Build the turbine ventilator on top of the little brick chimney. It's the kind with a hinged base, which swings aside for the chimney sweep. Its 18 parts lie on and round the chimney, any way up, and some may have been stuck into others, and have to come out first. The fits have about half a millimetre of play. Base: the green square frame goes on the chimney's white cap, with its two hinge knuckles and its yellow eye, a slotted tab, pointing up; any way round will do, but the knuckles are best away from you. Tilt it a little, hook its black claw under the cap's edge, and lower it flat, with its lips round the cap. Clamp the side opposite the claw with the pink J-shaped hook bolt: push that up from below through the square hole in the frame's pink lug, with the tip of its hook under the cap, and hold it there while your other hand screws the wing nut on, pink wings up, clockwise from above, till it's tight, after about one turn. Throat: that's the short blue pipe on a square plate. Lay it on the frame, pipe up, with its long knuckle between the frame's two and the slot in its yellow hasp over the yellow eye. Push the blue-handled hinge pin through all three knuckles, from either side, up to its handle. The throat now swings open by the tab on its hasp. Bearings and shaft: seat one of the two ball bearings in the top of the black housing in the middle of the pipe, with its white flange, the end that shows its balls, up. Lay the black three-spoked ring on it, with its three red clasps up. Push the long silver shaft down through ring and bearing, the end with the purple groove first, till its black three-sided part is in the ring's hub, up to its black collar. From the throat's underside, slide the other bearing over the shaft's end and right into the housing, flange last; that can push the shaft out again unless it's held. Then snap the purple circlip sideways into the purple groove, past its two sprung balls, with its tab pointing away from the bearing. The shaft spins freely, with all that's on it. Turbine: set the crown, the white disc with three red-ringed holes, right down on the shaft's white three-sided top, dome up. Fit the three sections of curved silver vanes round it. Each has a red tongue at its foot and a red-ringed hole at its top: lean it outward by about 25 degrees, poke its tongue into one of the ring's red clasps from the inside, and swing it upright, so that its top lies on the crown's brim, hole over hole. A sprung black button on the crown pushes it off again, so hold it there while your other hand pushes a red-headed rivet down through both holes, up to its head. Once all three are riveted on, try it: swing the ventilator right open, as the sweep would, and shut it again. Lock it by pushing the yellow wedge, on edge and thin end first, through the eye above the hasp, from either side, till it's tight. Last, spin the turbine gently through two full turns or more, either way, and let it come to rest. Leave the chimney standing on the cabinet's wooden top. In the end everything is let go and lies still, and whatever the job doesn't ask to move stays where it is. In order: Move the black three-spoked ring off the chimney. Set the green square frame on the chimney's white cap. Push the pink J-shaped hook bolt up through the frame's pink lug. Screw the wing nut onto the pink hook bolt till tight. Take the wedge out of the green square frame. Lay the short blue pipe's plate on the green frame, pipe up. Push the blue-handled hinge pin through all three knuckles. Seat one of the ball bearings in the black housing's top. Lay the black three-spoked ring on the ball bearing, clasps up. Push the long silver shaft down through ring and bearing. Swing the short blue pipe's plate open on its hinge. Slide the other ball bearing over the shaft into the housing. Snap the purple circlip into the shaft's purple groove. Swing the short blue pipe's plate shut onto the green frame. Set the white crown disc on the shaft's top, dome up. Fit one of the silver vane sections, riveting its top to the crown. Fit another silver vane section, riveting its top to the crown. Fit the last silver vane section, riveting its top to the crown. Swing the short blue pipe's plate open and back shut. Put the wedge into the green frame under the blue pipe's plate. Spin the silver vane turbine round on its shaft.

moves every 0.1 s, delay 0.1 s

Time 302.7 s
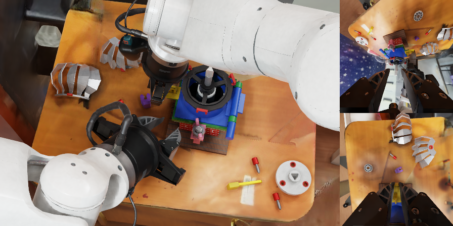C567 R495706350483598504521500598012e545597298 L500676320543565563418501557029e408588281

R500500500500500500489
R500500500500500500489
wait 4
R500492500501500506490
R501485500502500512490
R502480500503501514490
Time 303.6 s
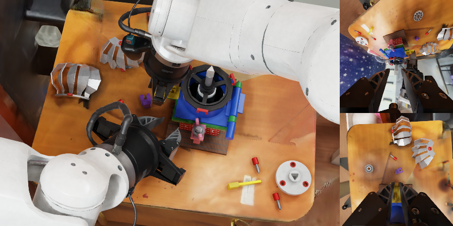C567 R495705350477597505521500598012e549596298 L500676320543565563418501557029e408588281

R503481499503501513490
R504481499503500513490
R504481499503500513490
R506481498503500513490
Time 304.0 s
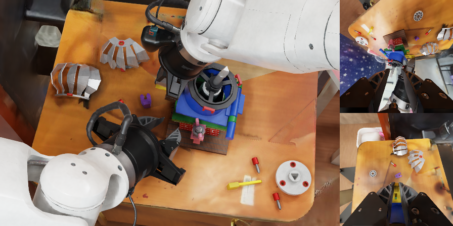C567 R496696350456589510521500598012e565590298 L500676320543565563418501557029e408588281

R506482498502500513490
R507482498502500513490
R508483498503500513490
R509483498503501513490
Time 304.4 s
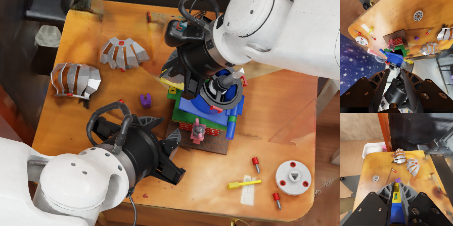C567 R499689349439578513521500598012e577589295 L500676320543565563418501557029e408588281

R510484499503501513490
R511485498502500513490
R511486498502500513490
R512486498503500513490
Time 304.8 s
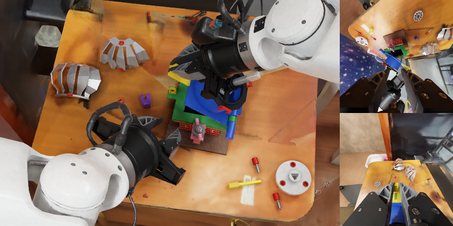C567 R502683349427566516521500598012e587590291 L500676320543565563418501557029e408588281

R512487497503501513490
R513488498503501513490
R513488497502500513490
R515489498502500513490e517516487
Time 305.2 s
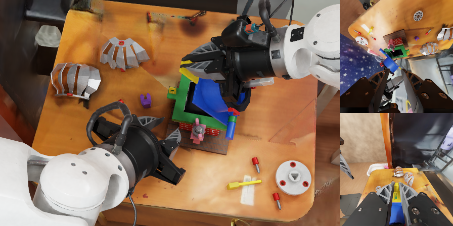C567 R508677347414548518521500598012e595594286 L500676320543565563418501557029e408588281

R515490498503501514490e515517487
R516491499503501514490
R516492498502501513490
R516493498502501513490
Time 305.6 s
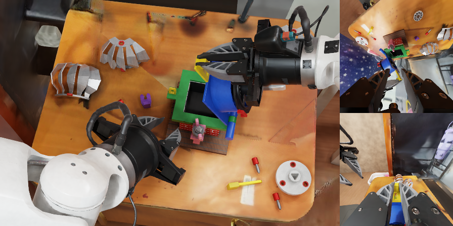C567 R514673346406529520521500598012e600600281 L500676320543565563418501557029e408588281

R516493498503501513490
R515495499502501511490
R513496499502501510490
R508498500501500506490
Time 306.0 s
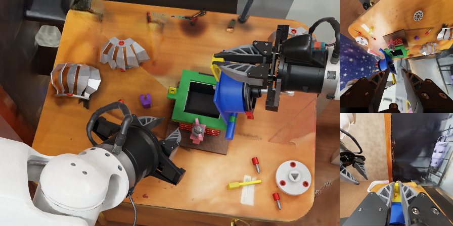C567 R520671344403512521521500598012e601606279 L500676320543565563418501557029e408588281

R507499500501500505490
R507498500501501505490
R507499500501501505490e502514492
R505499500501500503490e502512493
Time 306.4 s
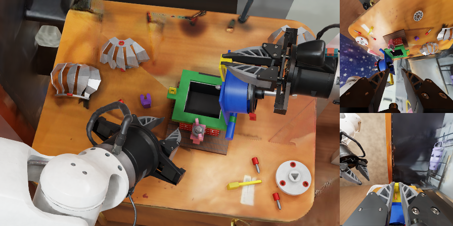C567 R522670344402505521521500598012e601610277 L500676320543565563418501557029e408588281

R505499501501501503490
R506499500501501504490
R506499500500501504490
R505499500500500503490
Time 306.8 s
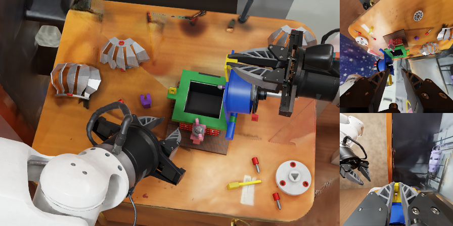C567 R524670343402500522522500598012e601614275 L500676320543565563418501557029e408588281

R505499500501500503490
R503500501e500509495
Re500506496
hold
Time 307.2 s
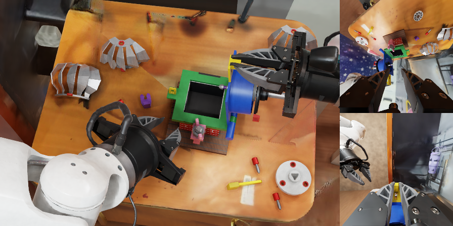C567 R525670343402497521521500598012e601616274 L500676320543565563418501557029e408588281

hold
hold
hold
R501499501500500501514 L497505500501498500521
R501499500500500500512 L495510500501497500521
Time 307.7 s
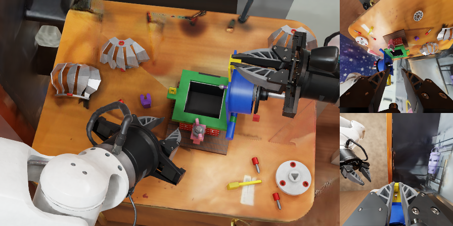C567 R525670343402497522522500598013e601616274 L500676321543564563417500556034e408588281

R500500500500500500508 L493515498501497500512
L493515499501496499500
L492516497500496500500
L493515498501496500500
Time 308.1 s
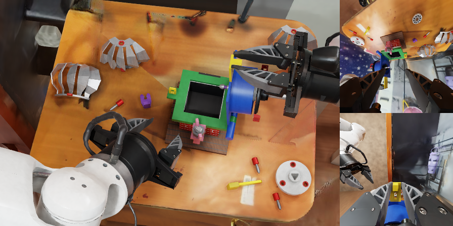C567 R526670344402497522522500598023e601617274 L498681320540562567414500551050e409593282

Re502505495 L493515498501496500500
R501499500e502506494 L493516498501497500500
R504499500 L493515499501497500500
R504500499 L492515498500497500500
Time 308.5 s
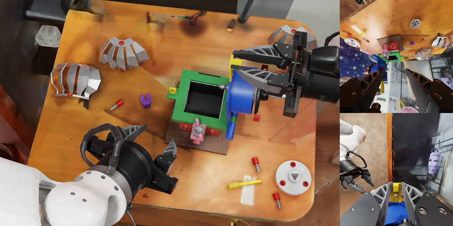C567 R526669343402496521522500598023e601618273 L495686320537561570412500547050e410597282

R504501499 L493515498500497500500
R505501499 L493515499501497500500
R505500499 L493515498501497500500
R505500499 L492515498501497500500
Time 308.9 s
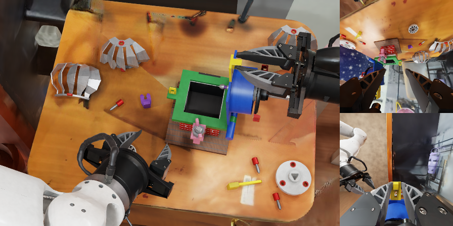C567 R528670343402497522522500598023e602618272 L492692320534559573410500543050e411602282

R502500499 L496510499
R505500499e503504494 L495510499500498500500
R509500499e504505492 L494512499
R511500499 L493514498501497500500
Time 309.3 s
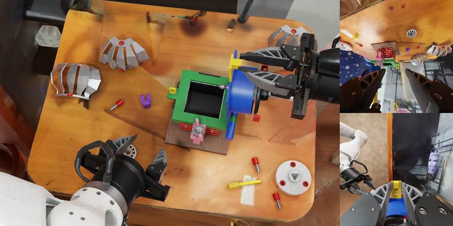C567 R530670342402496521521500598023e603619271 L491696320533558574409500540050e412605282

R510500498 L493515498501497500500
R510501498 L494515497500497500500
R510501498 L493515499501497500500e506508502
R510500498 L493514499
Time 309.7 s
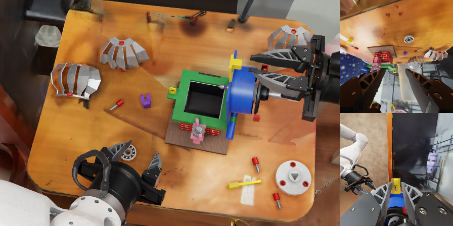C567 R533670341402496521521500598023e604619269 L488702319530557577407500536050e414609282

R507500500 L495510499
R503500501 L495509499500498500500
L495512498501497499500
L494514498501497500500
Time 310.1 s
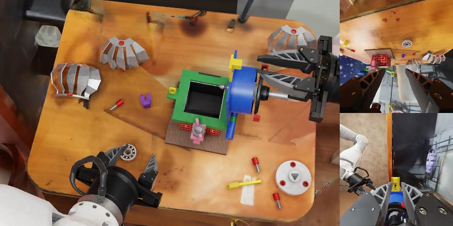C567 R535670341402497522522500598023e604619268 L486706319528556578406500534050e415613282

Re501504496 L493514499501497500500
Re501505495 L493513500501497500500
L493513499501497500500
L495512499501497499500
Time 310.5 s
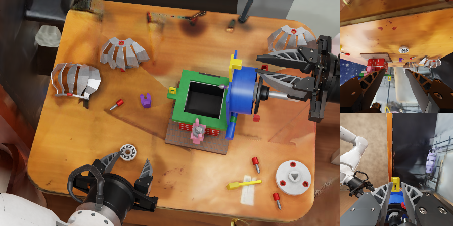C567 R535670342402496522522500598023e604620268 L483711319525555580404500530050e417617281

L496509499
L496508500501498500500
L497508500501497500500
L496509499
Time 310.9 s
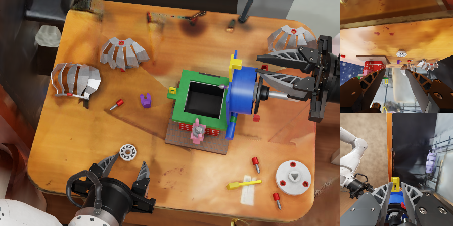C567 R535670342402496522522500598023e604621268 L482715318522554581404500527050e418620280

L497507500501498500500e497510491
L496507500e496511490
L495508498500498500500
L496506500
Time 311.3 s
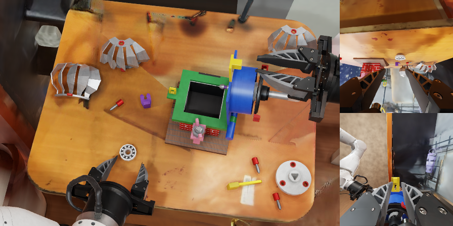C567 R535670342402496522522500598023e604621268 L481717318520553582403500524050e417624277

L498505500501498500500
L498505500
L499505499e496507492
Re501504496 L498504499500499499500e495507491
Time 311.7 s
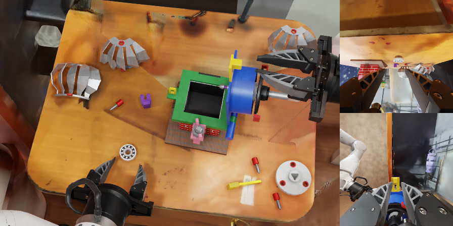C567 R535670342402496522522500598023e604621267 L480719318519552583403500523050e418626276

Re501504495 L496504499
L498504500500499500500
L497504500
L498504499500499500500
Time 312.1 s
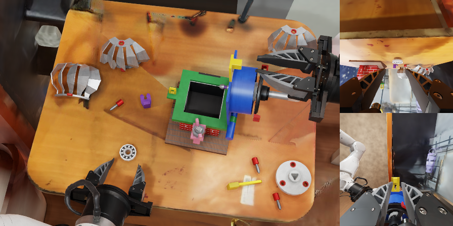C567 R535670341402497522522500598023e604622267 L479721318518552584402500521050e417628274

L498504499501498500500e498507492
L498504499e497508491
L496505499
L497504500
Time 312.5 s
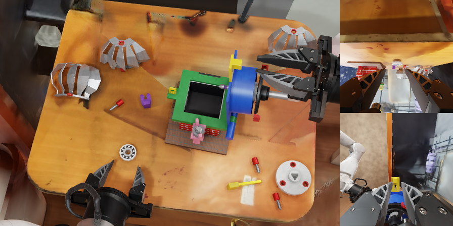C567 R535670341402496522522500598023e604622267 L479722318517551584402500520050e417630272

L498503500500499500500
L499502499
hold
hold
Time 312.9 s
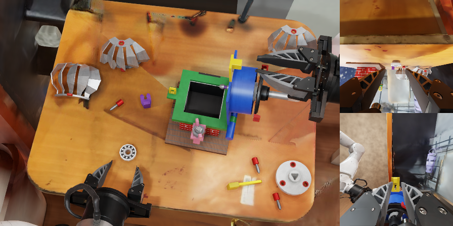C567 R535670341402496522522500598023e604622267 L478723318516551584402500519050e417630272

hold
L500503503
L501505506
L502505508
L501504507
L501503506
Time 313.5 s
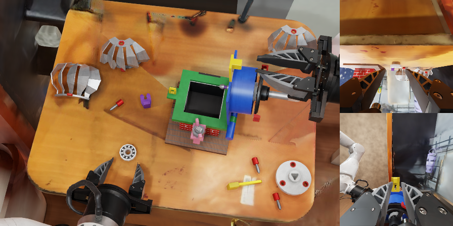C567 R535670341402496522522500598023e604622267 L478725321516551585402500519050e418631272

L501504504e498504495
L501504504e497504494
L498504503
L499503504
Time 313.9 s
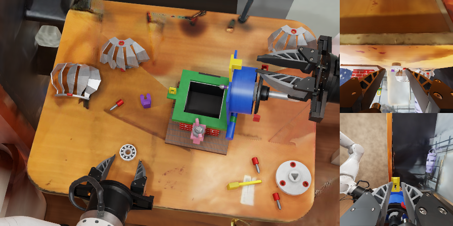C567 R535670341402496522522500598023e604622267 L479726322516551585402500519050e418632271

L500503503
L501502503
L501502502
L501502502
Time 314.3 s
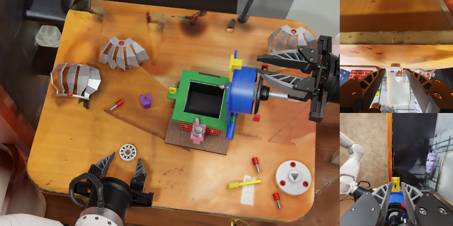C567 R535670341402496522522500598023e604622267 L479727324516551585402500518050e419633271

L501502502
L500503503500501500500
L501503503
L500502503
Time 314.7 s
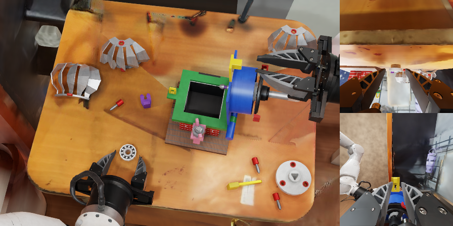C567 R535670341402496522522500598023e604622267 L479728325517551585402500519050e419633271

L501502502
L501502501e498503496
L501502501e498503496
L499502502
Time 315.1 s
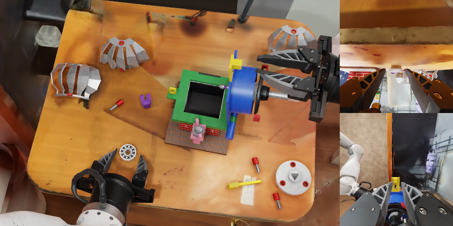C567 R535670341402496522522500598023e604622267 L480728326517551584402500519050e419634271

L499501502
hold
L500501500499500500493
L500501500499500500493
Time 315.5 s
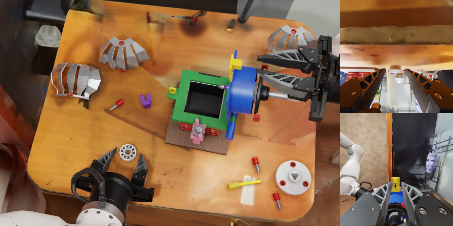C567 R535670341402496522522500598023e604622267 L479729326517551584402500519048e419634270

L500500500500500500486
L500499500500500500486
L500499500500500500486
L500499500500500500486
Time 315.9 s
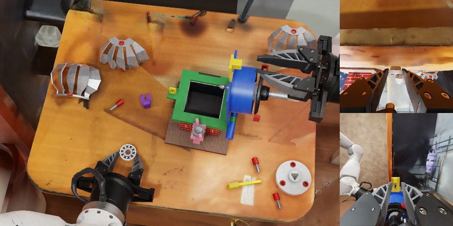C567 R535670341402496522522500598023e604622267 L480729326517552584402500519033e419634270

L499500501501500500493
L499500501501500500493
L500500500500500500493
hold
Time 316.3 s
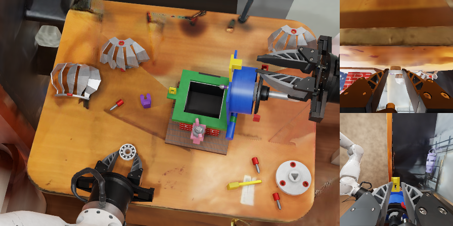C567 R535670341402496522522500598023e605621266 L479729326517551584402500519033e419634270

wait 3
R502498499499500497505 L500494501499500499490
R504496499499500494505 L500488501499500498490
R506493500500500494500 L501484502500500497490
R505493499499500494500 L502485501499500497490
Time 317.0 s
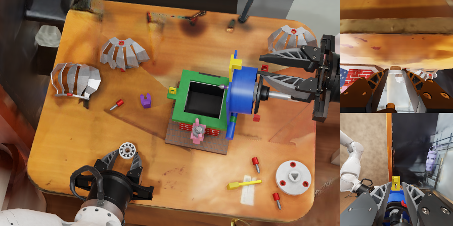C567 R537669341402503521522500598027e608618265 L480725326518552584402503519033e417632271

R505495499499500494500 L502486501
R506496499499500494500 L503486502498499496490
R506498499499500493500 L504486502497498494490
R507497500499500493500 L504485503498498494490
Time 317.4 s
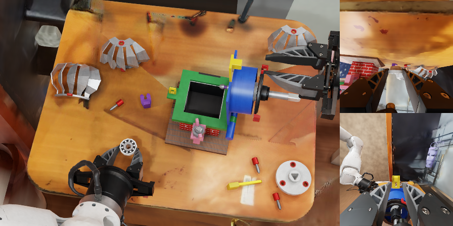C567 R539668340403513521522500598027e611613263 L480719327519553582402509517033e414628271

R507497500499500494500 L505485502498499494490
R506498500499500494500 L504487503498499495490
R506501499499500494500 L505487504497498494490
R508503499499500494500 L506487503496498492490
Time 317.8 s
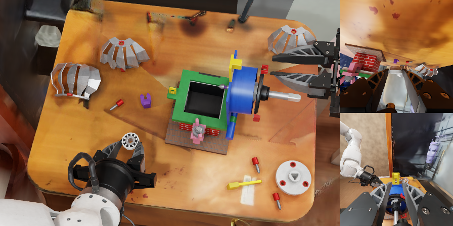C567 R541668340405521521521500598027e613610262 L482715328521555581402516515032e411626270

R509505499499500493500 L506486504497498492490
R509505499499501492500 L506486504497498492490
R506503500499501495500 L505489503498499494490
R505506499499500495500 L504490503498499495490
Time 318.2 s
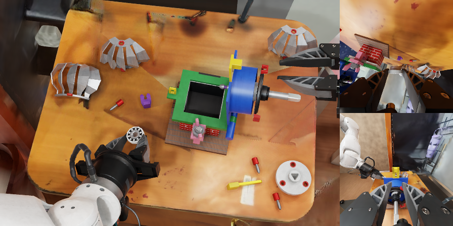C567 R545670339407532521522500598027e615607260 L485709329526556579405529510032e408623269

R507511499499500493500 L505490503497499493490
R508511500499500493500 L507488505497498492490
R508511500499500493500 L506489504496498493490e497493502
R506509500499500495500 L506490503497499494490e498493502
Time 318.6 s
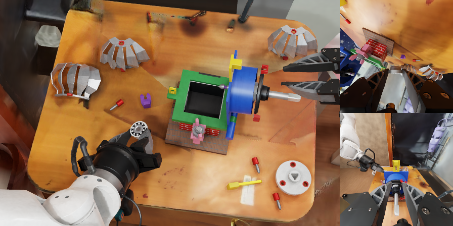C567 R548675338411542519521500598027e615606260 L487705330530558576408539506032e406621269

R505510500499500495500 L504492504498499495490
R505513500499500495500 L504493503498498494490
R505513501499501495500 L505492504498498494490
R506514500499501494500 L505493503497499494490
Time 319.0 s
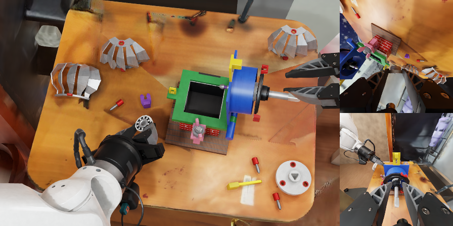C567 R549680338414547519521500598027e615606260 L489702331532558575411546503032e405620269

R506514500499500494500 L505493502497499494490
R504512500499500495500 L504494503498498495490
R503507501 L507493503497498493490
R501502501 L509492504496498491490
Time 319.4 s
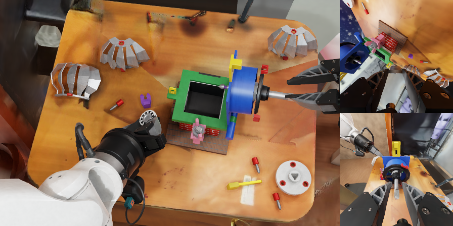C567 R551685337418554518521500598027e615606261 L491700333536558573415553499032e404619268

R501500502 L509490506495498490490
L507493504496498493490
L507494504497498492490
L510494504495497490490
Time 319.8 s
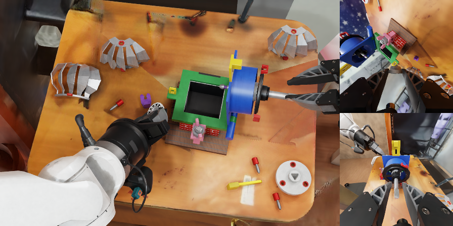C567 R551685337418554518522500598027e615606261 L496696335542558570424565492032e404619268

L509493507495497490490
L506495505498498493490
L506497504497498493490
L510497505495497490490
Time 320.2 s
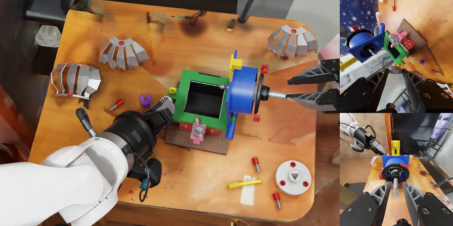C567 R551685338418554518522500598027e615606261 L498694337546557569432572486032e404621267

L511495507495497489490
L511497506494497489490
L511497507494497488490e504503503
L510497506495497489490e504502503
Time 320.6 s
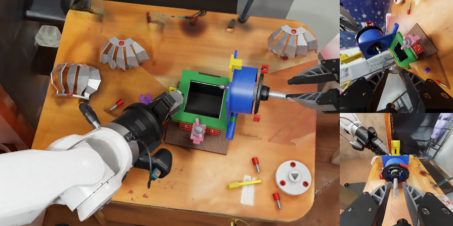C567 R551685338418554518522500598027e615606261 L504692339553554565448582475032e405623267

L508498507496497490490
L509499507495497489490
L508501505495497490490
L505501504497498495490
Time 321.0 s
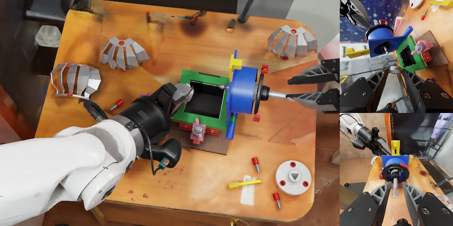C567 R551685338418554518522500598027e615606261 L508691341558550564461586468032e407625267

L505502503497499495490
L506501504496498492490
L505502504496497492490
L505502503497498493490
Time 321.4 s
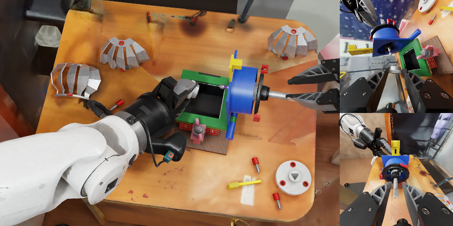C567 R551685338418554518522500598027e615606261 L510691343561548563471588462032e409627267

L503502502498499495490
L502502503498499496490
L504502503497498495490
L504502503497498494490
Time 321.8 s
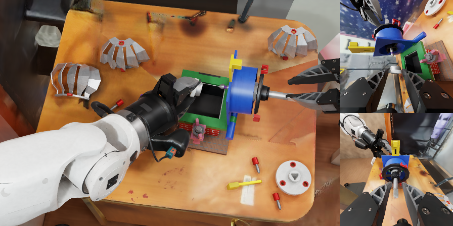C567 R551685338418554518522500598027e615606261 L512691344564545563478588458032e410629267

L503502502498499494490
L502503502498498496490
L503503502498498496490
L503501501498499496490
